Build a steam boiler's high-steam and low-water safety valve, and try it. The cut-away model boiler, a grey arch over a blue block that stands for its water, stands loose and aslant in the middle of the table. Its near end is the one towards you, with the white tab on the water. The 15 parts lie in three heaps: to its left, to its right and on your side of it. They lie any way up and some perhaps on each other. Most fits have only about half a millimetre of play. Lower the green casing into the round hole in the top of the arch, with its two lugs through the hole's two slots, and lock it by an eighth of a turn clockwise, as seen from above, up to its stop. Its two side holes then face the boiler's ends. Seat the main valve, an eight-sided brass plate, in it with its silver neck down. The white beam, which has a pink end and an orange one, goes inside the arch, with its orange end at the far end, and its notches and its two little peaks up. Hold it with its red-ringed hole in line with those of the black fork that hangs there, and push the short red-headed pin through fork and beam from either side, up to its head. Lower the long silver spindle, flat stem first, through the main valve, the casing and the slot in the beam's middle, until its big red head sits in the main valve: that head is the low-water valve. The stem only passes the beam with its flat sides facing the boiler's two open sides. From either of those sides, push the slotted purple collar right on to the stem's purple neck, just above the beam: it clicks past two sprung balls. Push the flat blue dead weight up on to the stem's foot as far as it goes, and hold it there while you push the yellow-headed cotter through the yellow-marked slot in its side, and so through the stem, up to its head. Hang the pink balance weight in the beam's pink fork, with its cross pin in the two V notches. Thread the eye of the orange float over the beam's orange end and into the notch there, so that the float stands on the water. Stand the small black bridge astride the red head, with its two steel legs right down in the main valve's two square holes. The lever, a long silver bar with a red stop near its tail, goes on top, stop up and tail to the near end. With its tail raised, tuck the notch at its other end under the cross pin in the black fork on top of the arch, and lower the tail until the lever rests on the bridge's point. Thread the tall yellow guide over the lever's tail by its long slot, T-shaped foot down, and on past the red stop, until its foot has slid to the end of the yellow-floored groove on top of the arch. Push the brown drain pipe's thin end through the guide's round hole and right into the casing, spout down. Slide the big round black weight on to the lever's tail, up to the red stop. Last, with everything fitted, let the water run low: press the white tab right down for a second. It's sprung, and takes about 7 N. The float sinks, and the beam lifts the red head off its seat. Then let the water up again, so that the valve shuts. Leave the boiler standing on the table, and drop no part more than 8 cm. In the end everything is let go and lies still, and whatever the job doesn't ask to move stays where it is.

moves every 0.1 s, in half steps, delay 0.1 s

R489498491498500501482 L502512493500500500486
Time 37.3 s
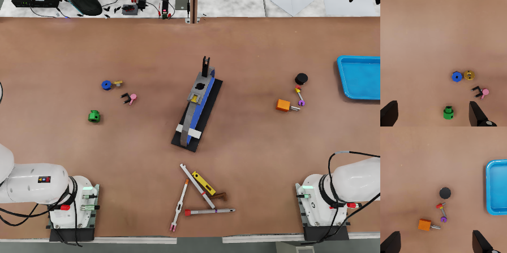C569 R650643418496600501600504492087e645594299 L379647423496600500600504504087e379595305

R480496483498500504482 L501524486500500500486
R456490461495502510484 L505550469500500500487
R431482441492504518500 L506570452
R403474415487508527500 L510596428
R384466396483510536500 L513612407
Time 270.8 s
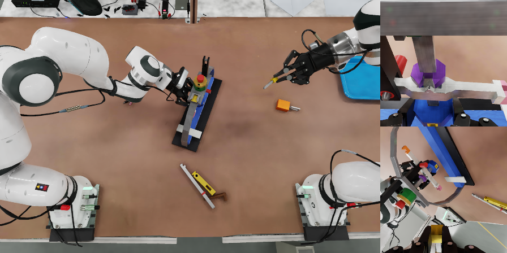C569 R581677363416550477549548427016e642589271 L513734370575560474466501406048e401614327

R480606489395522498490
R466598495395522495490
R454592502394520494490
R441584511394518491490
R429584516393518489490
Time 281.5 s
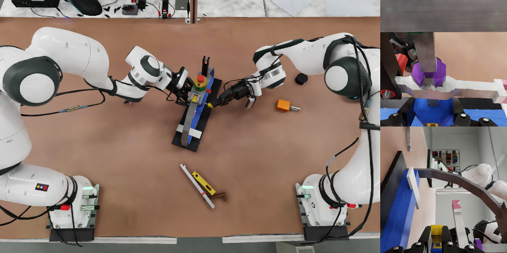C569 R528734365413501451499400499016e626634342 L513734370575560474466501406048e401615327

R459502517 L503498497
R455502518 L503498497
R455502518 L503498497
R458502518 L503498497
R461502516 L503498497
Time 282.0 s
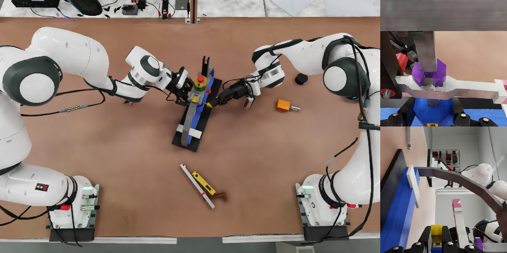C569 R527734366413501451499400499016e625635343 L513734370575560474466501406048e401615327

R465500514 L503498497
R469500513 L503498497
R471502512
R475502511
R482502510
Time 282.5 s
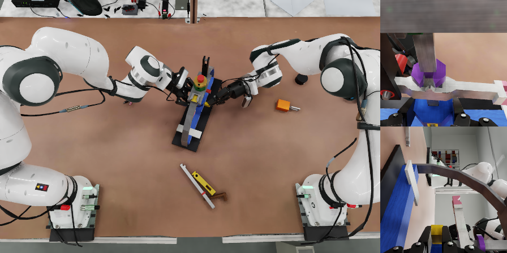C569 R524734367413501451500400499016e624636343 L513734370575560474466501406048e401615327

R492502507
R495500504 L503496500
R500500500 L503496500
L503496500
L503496500
L503496500
R500500500500500500534 L502498499500500500534
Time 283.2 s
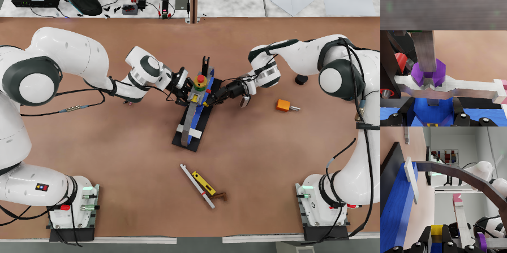C569 R522734367413500451500400500016e623637343 L513734370575561474466501406048e401615327

R500500500500500500534 L499500498500500500534
R500500500500500500534 L499500498500500500534
R508506493500498497524 L494502502500500500526
R523512496500498497512 L489506509501498502515
R533512498 L486506512
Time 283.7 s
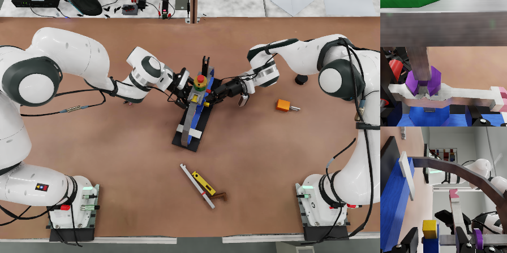C569 R520733368412499452501400500050e623637343 L515733369575560473465501406081e401615327

R550510509 L486506512
R565508518 L486506512
R584492528507496499500 L478500514
R600476530513492500500 L473494515
R607440529527488501500 L462480517
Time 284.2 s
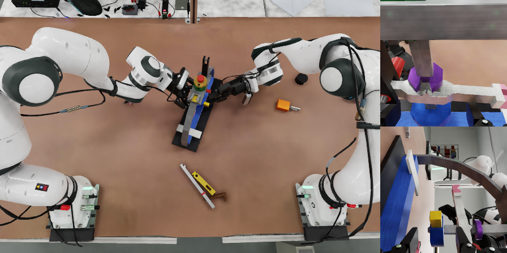C569 R526734373411500454500400499050e625637343 L514734370575560474466501406082e401614327

R609406525540486500500 L451466516
R604376516551484498500 L428456517497498505500
R600360506560484496500 L409450517492498512500
R597356496566484494519 L379464519487492525500
R596360486569484491519 L356482516484488537500
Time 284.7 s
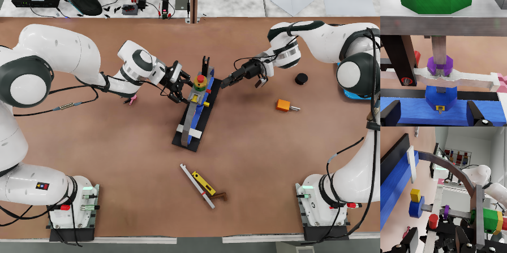C569 R540717384413510452503403476051e632626338 L505728375575562476470500405082e398610323

R598368482569486488518 L337504513484482548500
R598376485569488488505 L329518510483476554500
R597382487568490487500 L331524509486468557471
R597386490568490487500 L334528506489462557471
R598386492566490485500 L338528508496456556473
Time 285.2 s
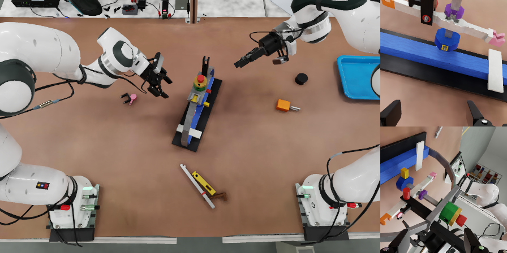C569 R551689389416532456502421439069e636606320 L477729381559578480488484402073e394602314

R598386495562490483500 L342530510503452556488
R597388496557492483500 L340530511510450552500
R595392497552494484500 L339530512515450545500
R587410496542494485500 L339530512517456538500
R580426497534494487500 L340532511517460532500
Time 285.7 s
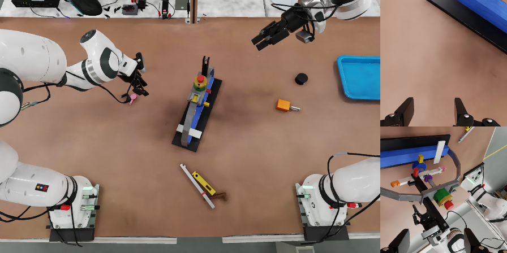C569 R562664393420551469499446416069e639595302 L448735386537593498526488404054e392596305

R566454496524494488500 L376540509515472524500
R554476496516494491500 L412548508513480518500
R546496492511494491500 L456546504508490512500
R541508489506492492500 L483542504505496509500
R539512487506492492500 L498532507
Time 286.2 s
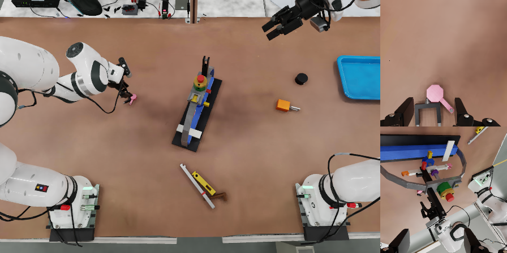C569 R567653394421556475497456410069e641592295 L428742387525596511543500410054e390595303

R538512486505492493500 L504526507
R538512486505494493500 L505518506
R538512486503494492500 L505514506
R532508488503494495500 L505512506
R521502487 L505512506
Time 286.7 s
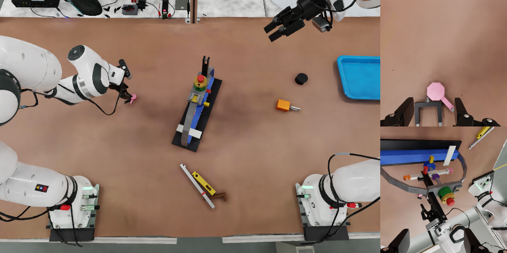C569 R570655394422558474498457410069e641592295 L428744387524596512544500410054e391596305

R511498491 L505512506
R502498493 L504510507
R499498496 L501506507
R499502496 L501502507
R497504497 L500500506
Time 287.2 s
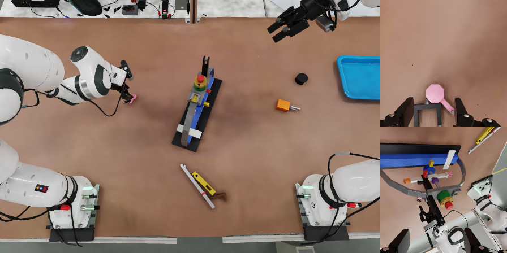C569 R572654393423559474499458409069e641592294 L428745387523597512543501410054e391597306

R497504497 L498498504
R497504497
hold
hold
hold
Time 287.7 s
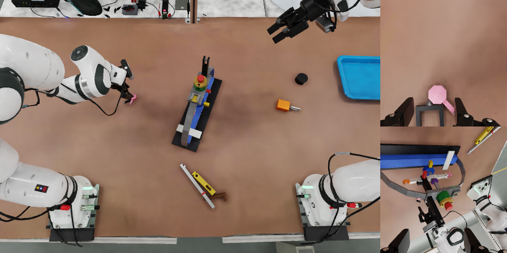C569 R572655392423559473499457409069e641592294 L428745388523597512543502410054e391597307

hold
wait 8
L503508497
L504518499
L507530499
L510542502
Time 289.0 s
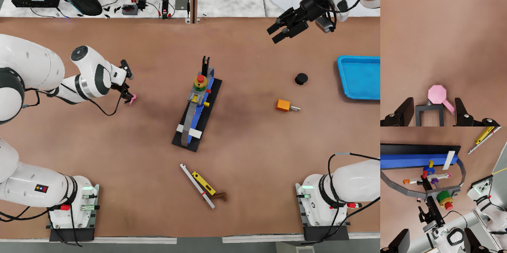C569 R572655392424559474499458409069e641592294 L428746388522597512543501410054e391597307

L514548507500502500500
L516548513
L517544517
L517540517
L516534515
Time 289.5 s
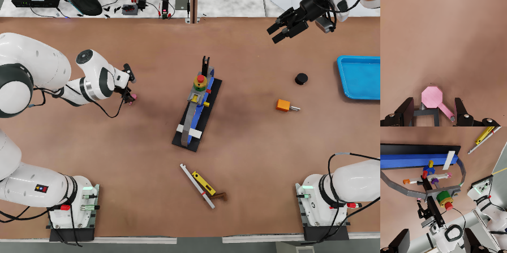C569 R572655392424559474499458409069e641592294 L429753387522597510543499410054e393600312

L515530514
L512524514
L510520512
L508516512
L508512512
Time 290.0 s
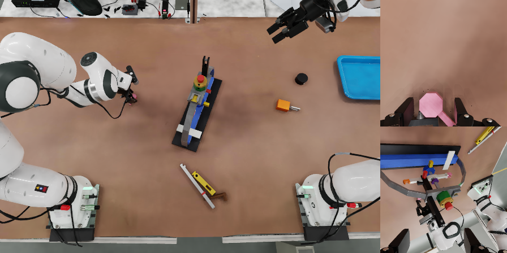C569 R572655392424559474499458409069e641592294 L430757388521597510543499410054e394603316

L506508510
L508506509
L507504508
L507504508
L505506506
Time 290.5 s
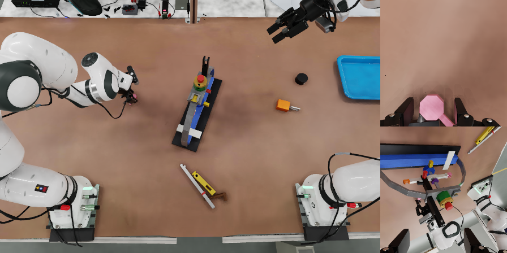C569 R572655392424559474499458409069e641592294 L431758389522597510542500409054e394604317

L501504504
L498502504
L497500503
hold
hold
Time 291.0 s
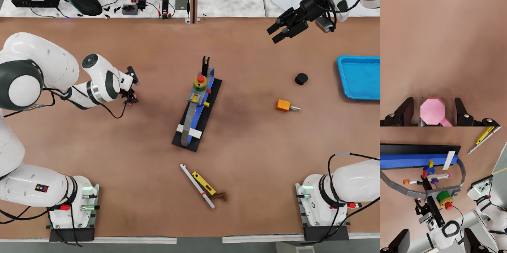C569 R572655392424559474499458409069e641592294 L431759389522597512542501409054e394605318

hold
hold
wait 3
L500498500498500501460
L500498500498500501460
L500498500498500501460
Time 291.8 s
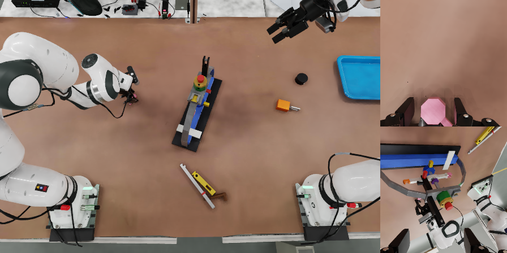C569 R572655392424559474499458409069e641592294 L431759389523597512542501409045e394605318

L499500498498500501463
L500500497498500501470
L500500497498500501470
L500500497498500501470
hold
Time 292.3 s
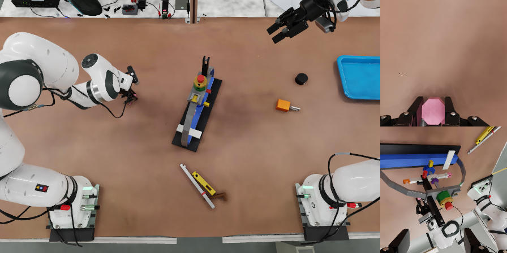C569 R572655392423559474499458409069e641592294 L431759390522597512542501409030e394605318

hold
hold
hold
hold
hold
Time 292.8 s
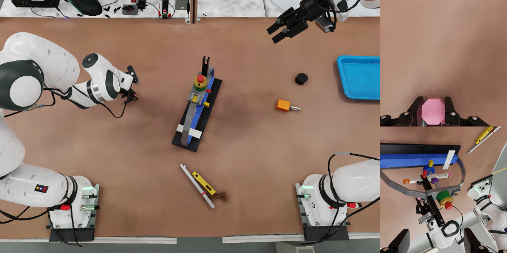C569 R572655392423559474499458409069e641592294 L431759390522597511543501410030e394605318

hold
hold
hold
hold
hold
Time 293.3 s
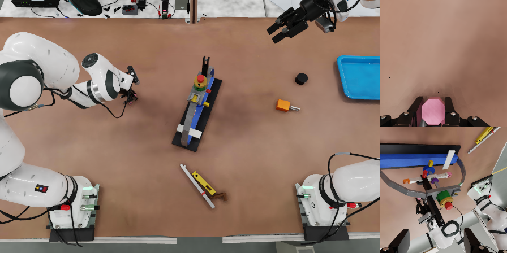C569 R572655392423559474499458409069e641592294 L431759390522597511542501409030e394604318

hold
L500486497
L499472498
L495446507502496499490
L492424518503494500490
L504426544504486499490
L518438567506480500490
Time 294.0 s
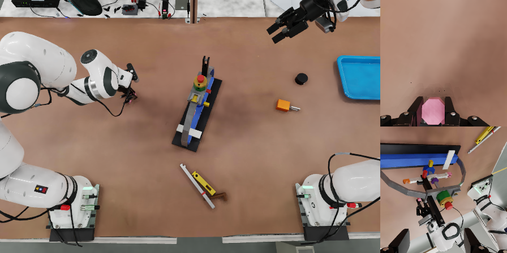C569 R572655392423559474499458409069e641592294 L431754390522597510544499410030e395603315

L566464564504474499490
L611486555504472499490
L649504535504480499490
L667518522504486499490
L639542520504494499490
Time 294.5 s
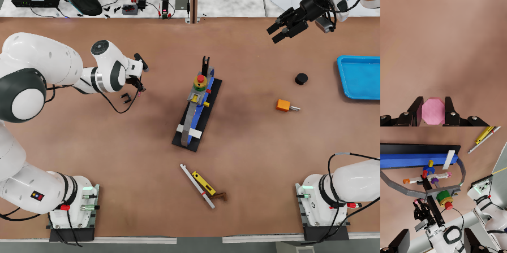C569 R572655392423559474499458409069e641592294 L446747395520597513557499418030e401602312

L603558525504496499490
L553562534507498499490
L521556540507498499490
L508538540507498499490
L507518536509498498490
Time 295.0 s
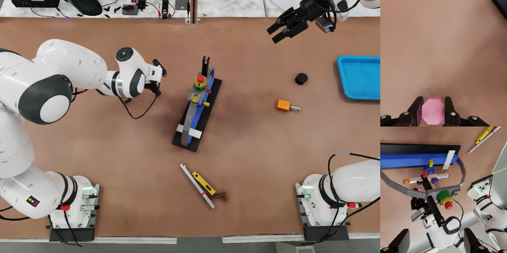C569 R572655392423559474499458409069e641592294 L462755394519597512558499418030e411608315

L509506535509498498490
L508500530509498498490
L506500529507498496490e495510515
L508502528507498496490e495510515
L507504523506498498490
